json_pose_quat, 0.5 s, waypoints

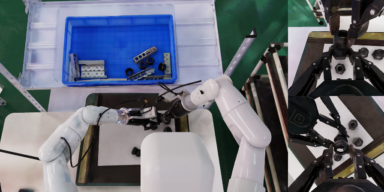R 497 -69 257, 8 36 -93, 79 -59 -17, 35. L 502 -50 213, 22 -72 -66, -98 -17 -14, 36. Camera 69 30 1441, 41 0 -91, 0 -100 0
{"right": {"position": [0.497, -0.069, 0.257], "rotation": [0.150, -0.885, -0.426, -0.117], "gripper": 0.035}, "left": {"position": [0.502, -0.050, 0.213], "rotation": [0.211, 0.677, -0.611, 0.352], "gripper": 0.036}}

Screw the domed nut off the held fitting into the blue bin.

{"right": {"position": [0.548, -0.069, 0.368], "rotation": [0.132, -0.900, -0.368, -0.191], "gripper": 0.000}, "left": {"position": [0.504, -0.049, 0.214], "rotation": [0.210, 0.677, -0.611, 0.353], "gripper": 0.000}}
